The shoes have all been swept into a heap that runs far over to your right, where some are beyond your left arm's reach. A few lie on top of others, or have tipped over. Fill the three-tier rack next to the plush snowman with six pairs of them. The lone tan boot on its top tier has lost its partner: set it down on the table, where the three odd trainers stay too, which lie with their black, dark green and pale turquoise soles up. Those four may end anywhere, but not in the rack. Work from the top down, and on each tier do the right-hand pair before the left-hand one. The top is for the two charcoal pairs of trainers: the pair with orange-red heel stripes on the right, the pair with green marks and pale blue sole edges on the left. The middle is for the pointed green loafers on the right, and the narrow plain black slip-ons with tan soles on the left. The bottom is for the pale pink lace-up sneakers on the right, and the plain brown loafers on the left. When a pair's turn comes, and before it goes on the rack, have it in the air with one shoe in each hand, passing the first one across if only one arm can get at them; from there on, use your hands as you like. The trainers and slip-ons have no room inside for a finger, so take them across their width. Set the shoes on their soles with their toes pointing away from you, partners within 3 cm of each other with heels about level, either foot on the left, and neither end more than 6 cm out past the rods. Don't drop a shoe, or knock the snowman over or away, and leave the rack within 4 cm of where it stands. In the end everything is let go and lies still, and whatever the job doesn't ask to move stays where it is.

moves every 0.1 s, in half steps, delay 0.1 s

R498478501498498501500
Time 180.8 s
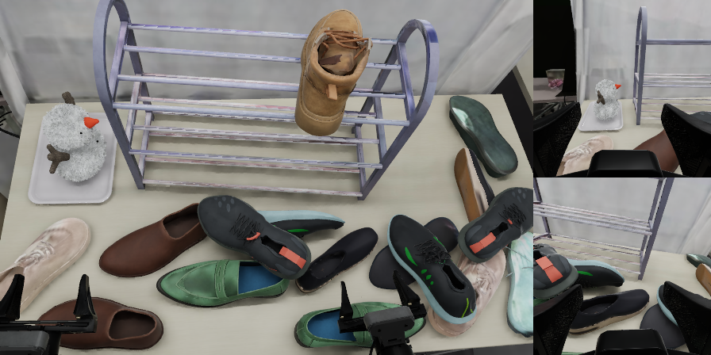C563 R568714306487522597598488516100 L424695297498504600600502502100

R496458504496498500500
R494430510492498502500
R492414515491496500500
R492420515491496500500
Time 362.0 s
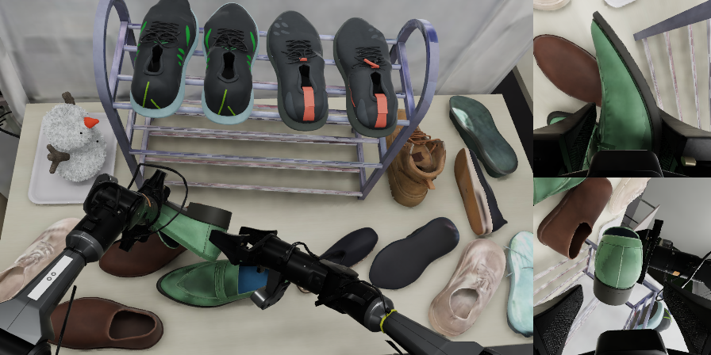C563 R497702324416531546452419466099 L459717337511595529540469586062

R502500504
hold
hold
hold
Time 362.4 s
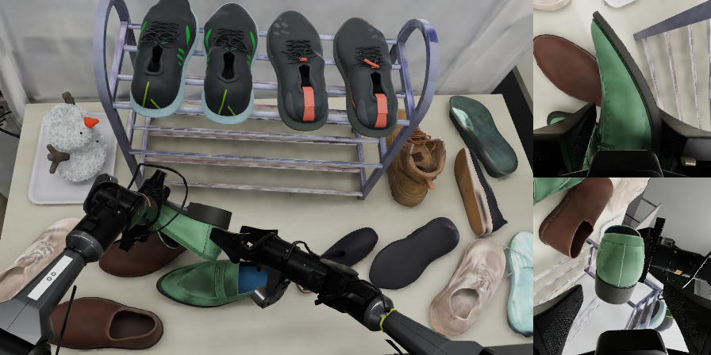C563 R498702324417531546451419467099 L459717337511595529540469586062

hold
R496504504
R493510508503502501500
R487514513
R479514513507500501500
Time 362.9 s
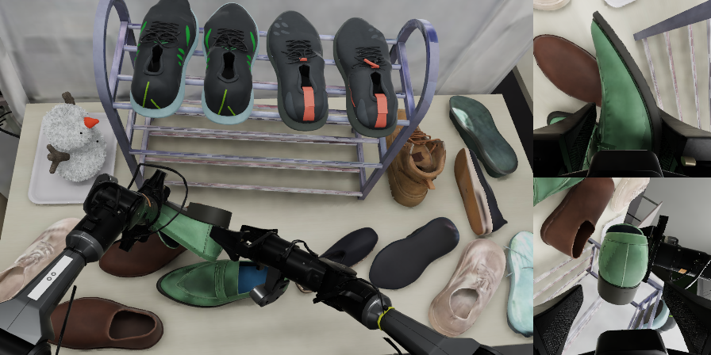C563 R498704327418532548450419469099 L459717337511595529540469586062

R469512514505498502500
R459510516506498504500
R467502510506496504500
R469500509506496504500
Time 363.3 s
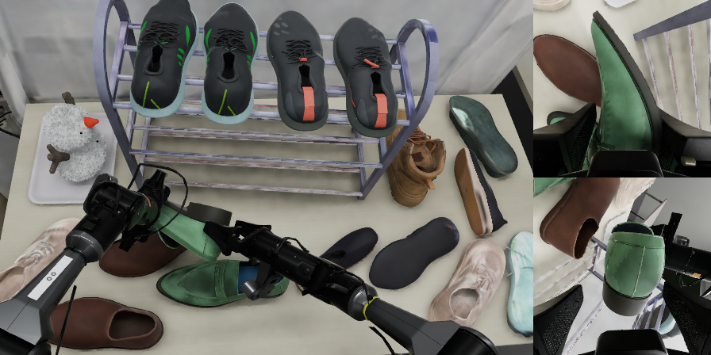C563 R494708330419532549449420468099 L459717337511595529540469586062

R470498506504496503500
R468500507
R473498505
R477500503
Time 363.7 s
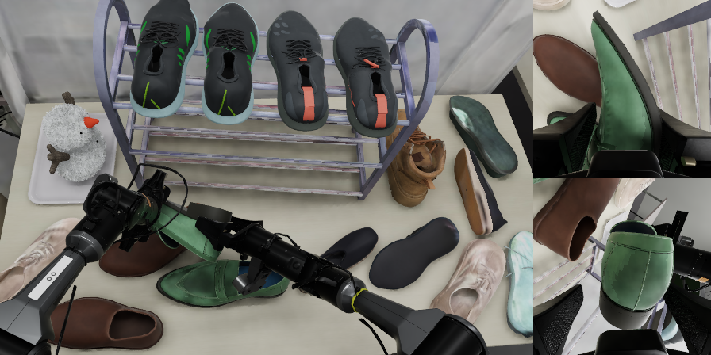C563 R490709332419531549450420468099 L459717337511595529540469586062

R478498500
R476498501504496503500
R476496501504496503500
R479496502504496503500
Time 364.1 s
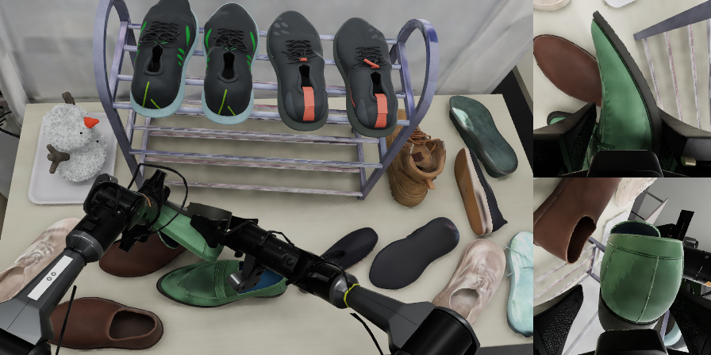C563 R488710334419532549449420468099 L459717337511595529540469586062

R485494497504496503500
R488492495504496503500
R490492494504496503500
R492492493504496503500
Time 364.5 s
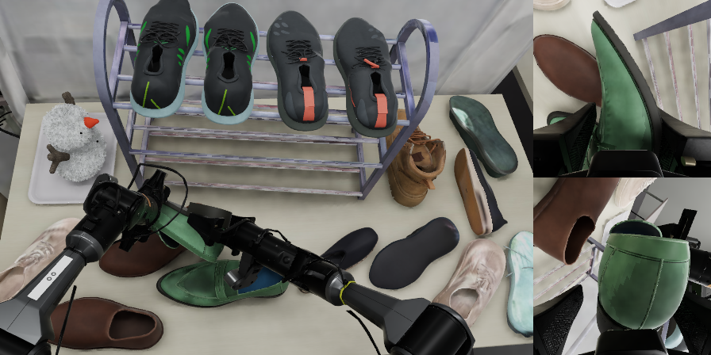C563 R487710335419532549449420468099 L459717337511595529540469586062

R492494493504496503460
R492494493504496503460
R492494493504498503460
R498502496502498499460
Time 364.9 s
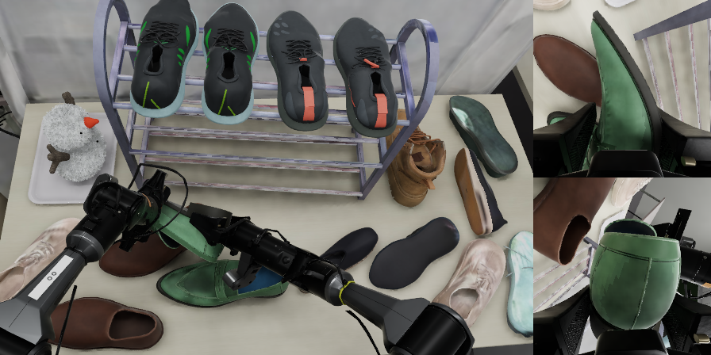C563 R486709334418530549451419468070 L459718337511595529540469586062

R497502495504498498460
R497502495504498498460
R497500495502498499460
R499500494
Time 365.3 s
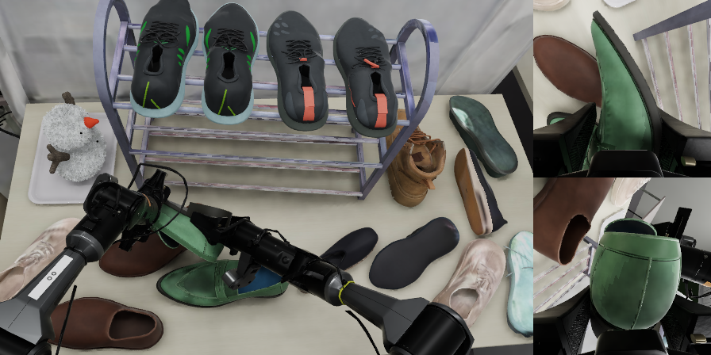C563 R486709334418530549451419468068 L459718337511595529540469586062

R500500496
R498500496
R498500496
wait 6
L499500498500500500524
L499500498500500500524
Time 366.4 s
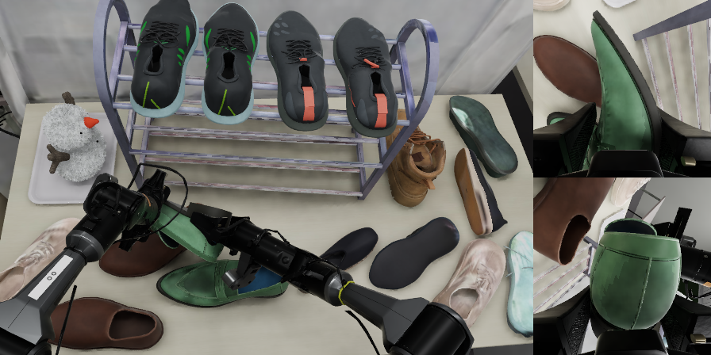C563 R486709334418530549451419468068 L459718337511595529540469586066

L500500500500500500519
R500492504
R501490506498504505490
R501490506498504505490
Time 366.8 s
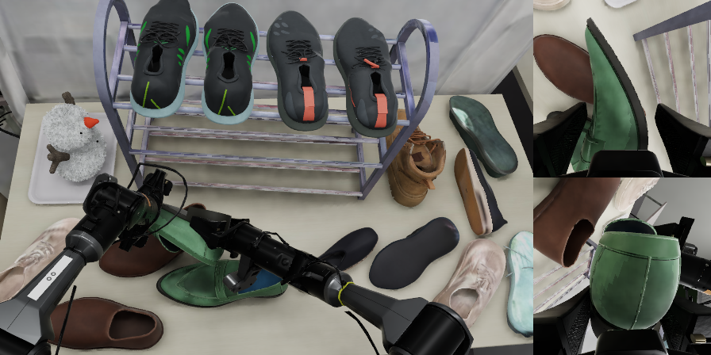C563 R486711333418532548449421465068 L459717337511595529539469586085

R500490504
R500490504 L498486492
R500492504 L497468486
R500492504 L495448478
R499492503 L494434470
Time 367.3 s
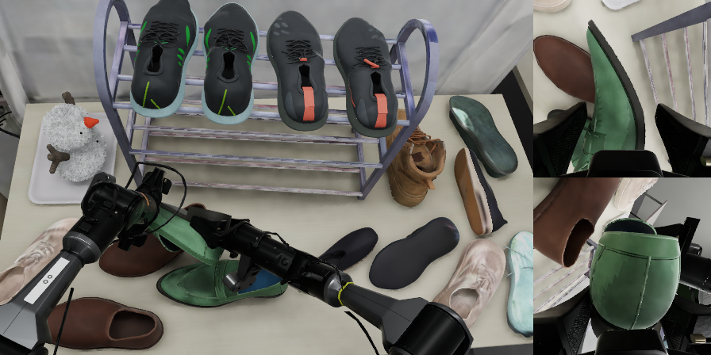C563 R486711333418532548450420466068 L459712337512594532539466586085

R500492504 L493436463493500504500
R502492504 L491444460491500505500
R521492501497504504490 L493472468489500505500
R539492498495508503490 L495496476490500503500
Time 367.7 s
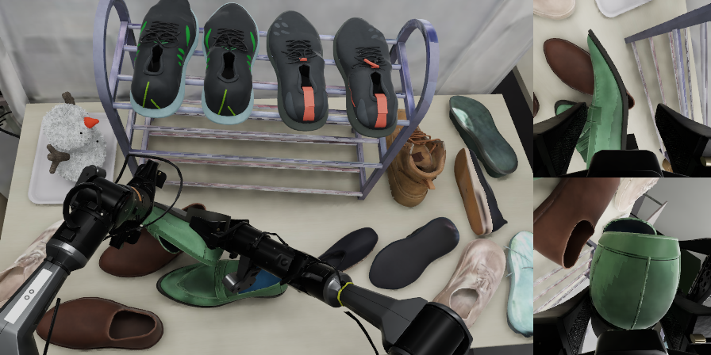C563 R486711333418532548449420467068 L458700334512594533538465585085

R564484494492514506490 L497510481490500503500
R580476495492520506490 L497514486490500503500
R566478498495516507490 L497514486491500505500
R562468502496518511490 L497514486493502504500
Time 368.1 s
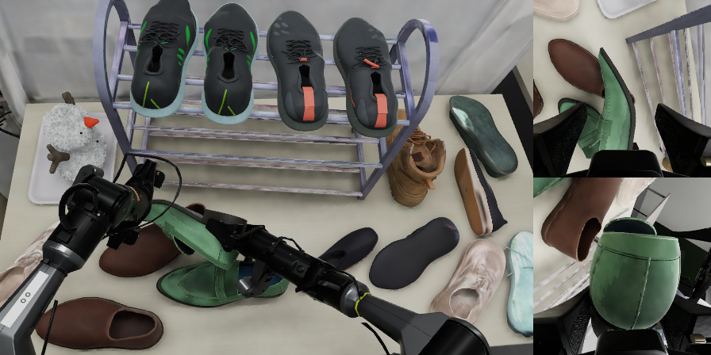C563 R496709331421532553449418474068 L458699333511594532538466586085

R565456505497520517490 L497512490495500503500
R565450505498522519490 L499510494
R560436503501520524490 L499510494
R553424502505518527490 L497510495
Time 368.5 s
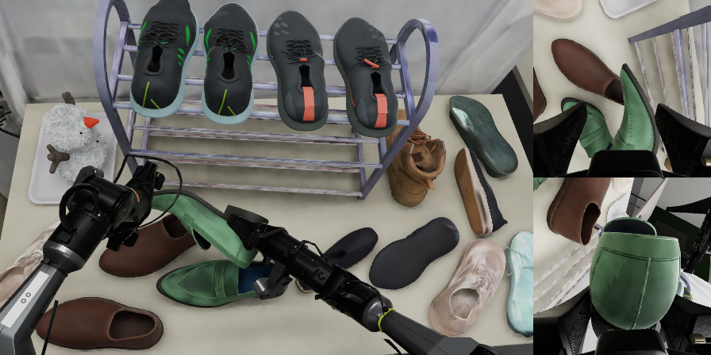C563 R506702331425526560454414480067 L458700332511595531539467586085

R548422502506514529490 L498508496
R539416498510512529490 L504506498498506501515
R530410494513508529490 L506506499499510503515
R524404490516504528490 L509506500499514503507
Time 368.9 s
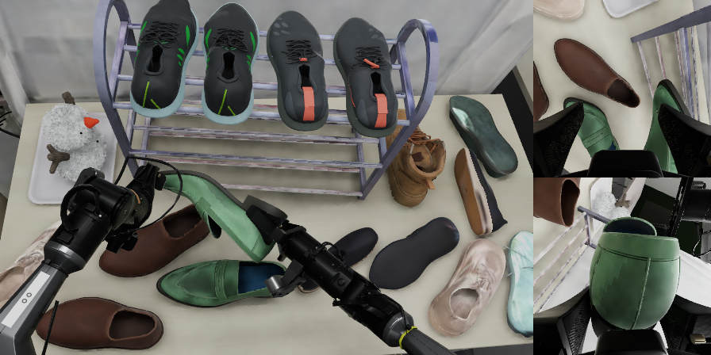C563 R512690331427514567464409480067 L458701331511595530540469586099

R524398490517504529490 L515510499500520504500
R523396488519502529490 L518512500498526505500
R520396486521502528490 L521514501498528505500
R520392483523500527490 L522516500500530504500
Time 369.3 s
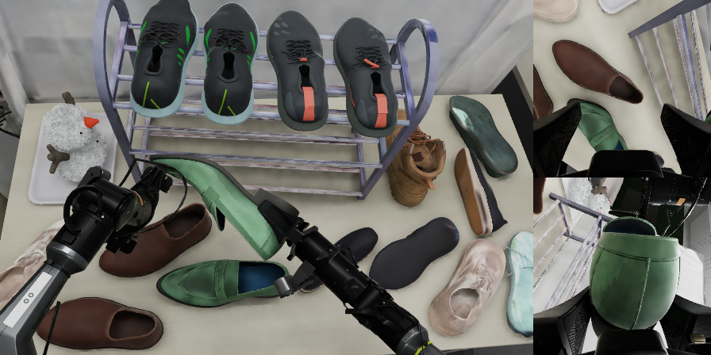C563 R516678329427500568476407474067 L460702330512595527551471581099

R518388478524500526490 L525516501501532506500
R518390478524498526490 L524516503501532506500
R518390473526498525490 L527516504503536505500
R520390468526496525490 L530518503503540505500
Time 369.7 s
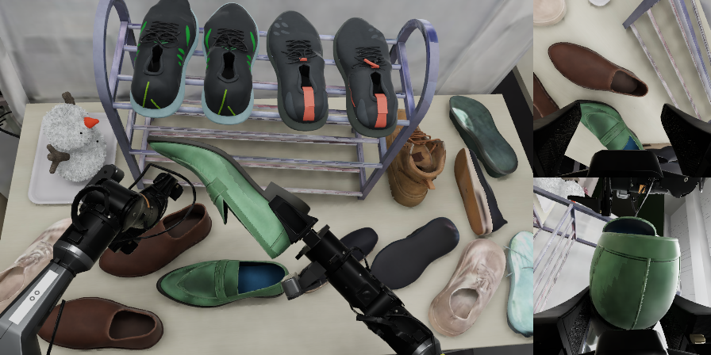C563 R518664326428485567486408464067 L463704330513596524565473571099

R517410471521496519490 L526514503502532504500
R511436481513498513490 L528518502503536505500
R506460490509500509490 L530520501503540505500
R505474497507500505490 L536522500504546507500
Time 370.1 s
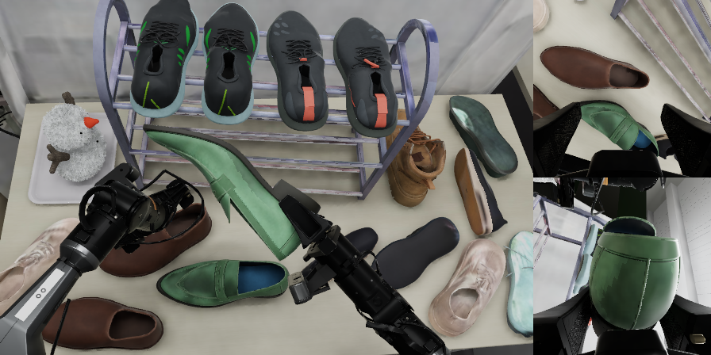C563 R520655323428475565493410457067 L467706329515596522579475556099

R504478500504500504490 L538522499505548506500
R503478496504500504490 L538522499505550506500
R503478496504500504490 L537520497504550504500
R504480498506500504490 L537522497504550504500
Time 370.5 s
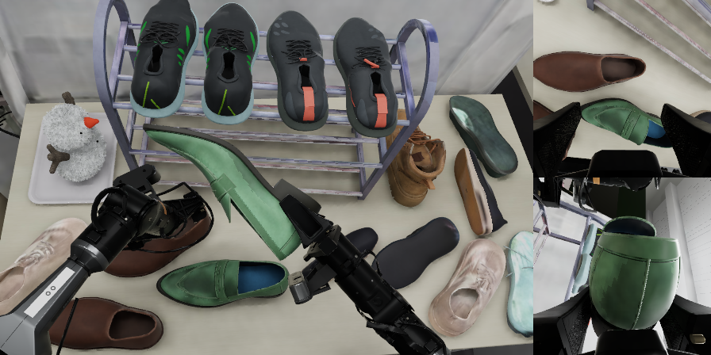C563 R520654323428475565493410457067 L472709328517597518592478533099

R504484498 L537522497504548504500
R501490497 L537522497507548505500
R500496500 L536522495507548505500
L536520495506550504500
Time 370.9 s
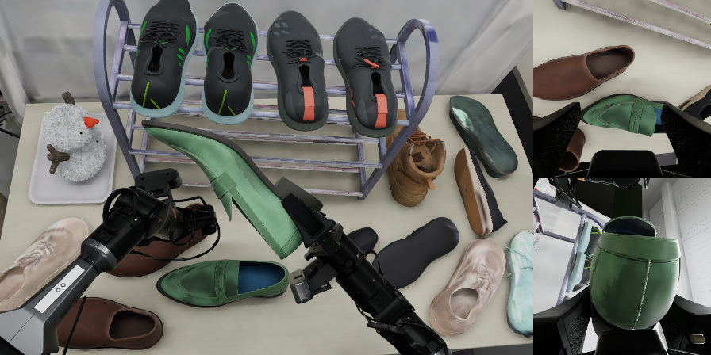C563 R520652322429472564494411455067 L477712326518597515598481506099

L535520494506550504500
L535520494508550503500
L537522493508548503500
L537522493510548502500
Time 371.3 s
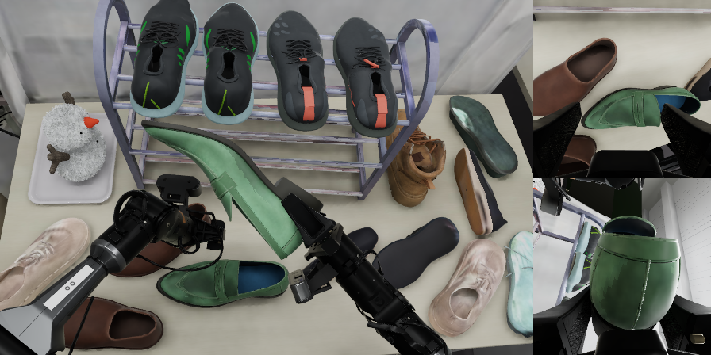C563 R520652322429472564495411455067 L482715324520597512596483478099

L537522493510548502500
L534520492509548500500
L534520492509548500500
L534520492509548500500
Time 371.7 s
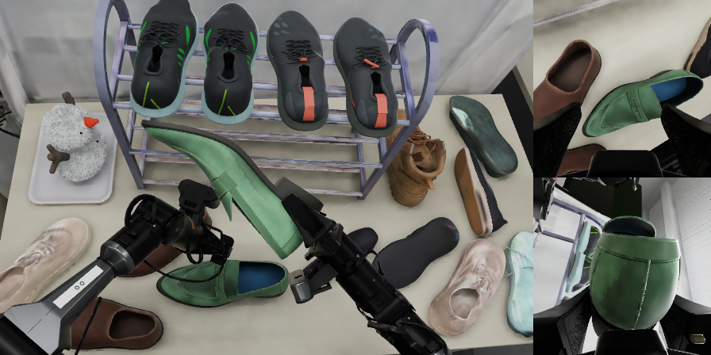C563 R520652322429472564495411455067 L487718322522597510587485453099

L535522489510548502500
L533522490510548502500
L533522490511548499500
L532520488511548499500
